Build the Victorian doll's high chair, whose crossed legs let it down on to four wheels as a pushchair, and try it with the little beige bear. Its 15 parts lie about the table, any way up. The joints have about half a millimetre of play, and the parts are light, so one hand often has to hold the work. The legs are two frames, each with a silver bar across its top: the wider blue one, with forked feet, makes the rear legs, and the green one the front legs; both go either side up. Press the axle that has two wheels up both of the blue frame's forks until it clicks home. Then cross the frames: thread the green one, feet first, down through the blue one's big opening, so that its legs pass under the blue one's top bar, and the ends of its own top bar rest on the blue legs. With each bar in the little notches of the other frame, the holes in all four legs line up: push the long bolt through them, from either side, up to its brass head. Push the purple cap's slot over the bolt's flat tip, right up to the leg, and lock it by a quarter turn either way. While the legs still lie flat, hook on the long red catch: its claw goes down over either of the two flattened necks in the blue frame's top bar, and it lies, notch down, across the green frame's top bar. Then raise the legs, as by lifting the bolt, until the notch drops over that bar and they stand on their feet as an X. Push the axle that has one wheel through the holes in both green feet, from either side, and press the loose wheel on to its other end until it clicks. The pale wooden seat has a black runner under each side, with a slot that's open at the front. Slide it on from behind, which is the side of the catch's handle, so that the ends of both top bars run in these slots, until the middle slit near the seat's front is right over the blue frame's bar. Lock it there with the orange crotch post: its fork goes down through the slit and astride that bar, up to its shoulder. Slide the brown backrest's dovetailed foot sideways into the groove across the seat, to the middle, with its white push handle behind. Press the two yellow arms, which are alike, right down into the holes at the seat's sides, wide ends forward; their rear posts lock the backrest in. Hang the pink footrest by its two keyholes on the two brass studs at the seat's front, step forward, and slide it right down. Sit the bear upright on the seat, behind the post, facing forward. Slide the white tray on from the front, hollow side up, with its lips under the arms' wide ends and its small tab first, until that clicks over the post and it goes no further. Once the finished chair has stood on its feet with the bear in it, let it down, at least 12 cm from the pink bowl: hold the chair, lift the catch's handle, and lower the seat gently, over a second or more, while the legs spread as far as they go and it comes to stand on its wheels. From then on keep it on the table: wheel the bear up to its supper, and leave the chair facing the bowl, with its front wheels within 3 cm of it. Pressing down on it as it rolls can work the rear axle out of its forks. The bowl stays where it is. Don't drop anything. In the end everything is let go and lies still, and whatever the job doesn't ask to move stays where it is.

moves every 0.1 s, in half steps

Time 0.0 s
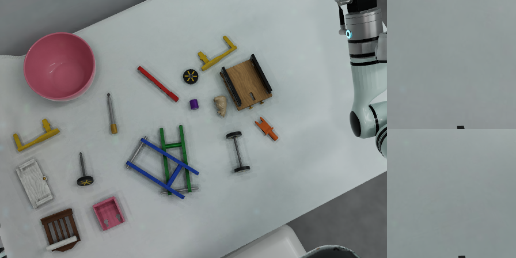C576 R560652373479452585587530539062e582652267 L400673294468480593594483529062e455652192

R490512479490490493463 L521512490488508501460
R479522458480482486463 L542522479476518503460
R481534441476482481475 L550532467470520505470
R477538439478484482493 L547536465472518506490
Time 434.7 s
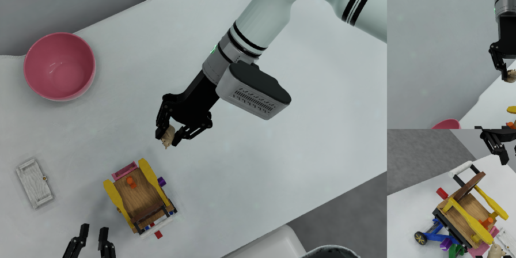C576 R488684291446568451416452526024e575619302 L461675255505521598585551484023e485629139

L498490504496512538500
L500488504499514538500
L499490502499514538500
L501490503499514538500
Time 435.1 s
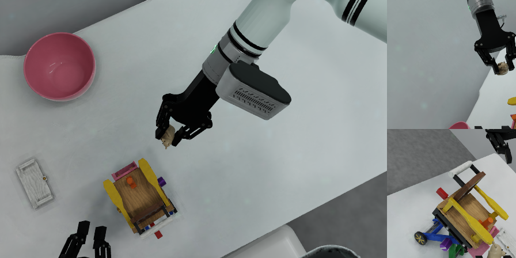C576 R488684291446568451416452526024e575619302 L461673255508524597566571477023e483629138

L502490505499514538500
L502490505499514538500
L502490505500514536500
L502490505500516536500
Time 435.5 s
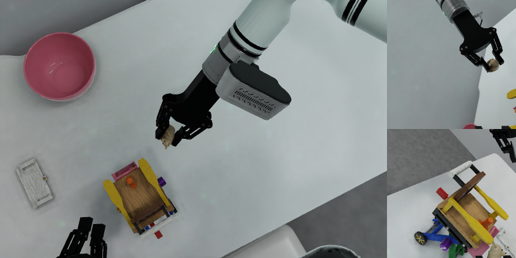C576 R488684291446568451416452526024e575619302 L462671257511527596543586471023e481628137

L502492505501516538500
L502492505501516538500
L502492505500514536500e478494495
L504492506502516537500
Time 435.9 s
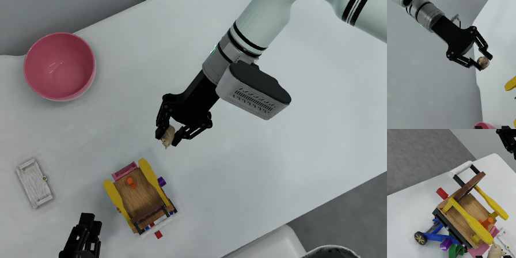C576 R488684291446568451416452526024e575619302 L462669258513529595518593469023e478628137

L506494505502518537500
L503496504501510521500
L502498501499504506500
hold
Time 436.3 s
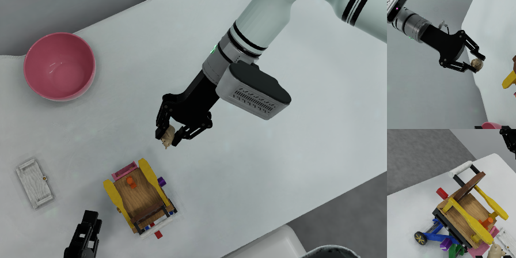C576 R488684291446568451416452526024e575619302 L463669258516531594501595468023e476628137

hold
hold
L501498503502506514500
L502496505502514530500
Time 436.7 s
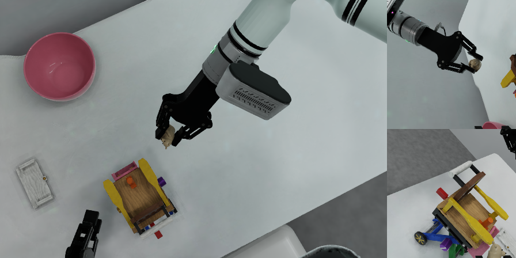C576 R488684291446568451416452526024e575619302 L463668259516532593493595469023e475628137

L501496507502516535500
L504498506502518535500
L502502505504518536500
L501504507504518536500
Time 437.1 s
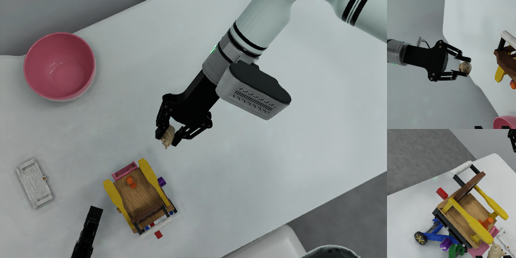C576 R488684291446568451416452526024e575619302 L463668260519534592468591473023e472629137

L501506507502516535500
L500504509502518535500
L500504509505518534500
L500504509505518534500
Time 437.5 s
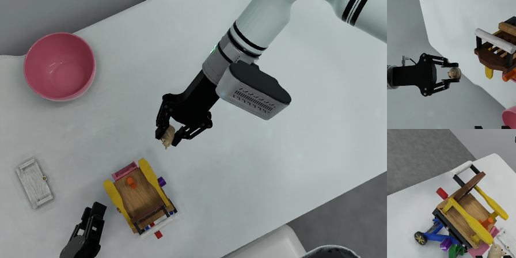C576 R488684291446568451416452526024e575619302 L463669261521536591443580481023e468630139

L501506507503518533500
L500504509504520536500
L502504510505520534500
L504504511505520534500
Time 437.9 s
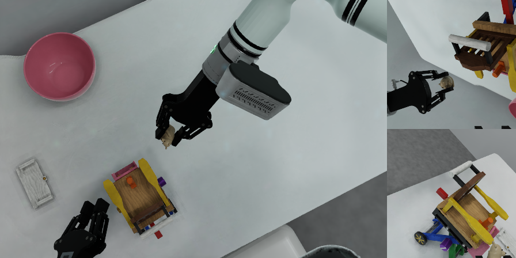C576 R488684291446568451416452526024e575619302 L463670263524539589422562494023e464632141

L504504511505520534500
L504504511505520534500
L505504512506520532500
L505504512506522532500
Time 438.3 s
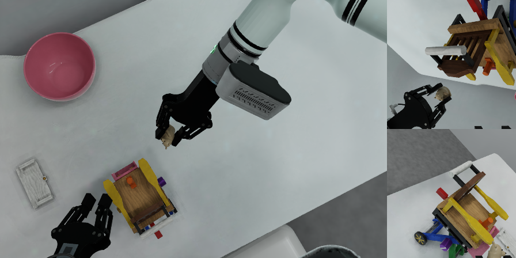C576 R488684291446568451416452526024e575619302 L464671266527542587409541509023e459633143

L507504513506522532500
L505506512506520532500
L508506511506520532500
L510506512506522532500
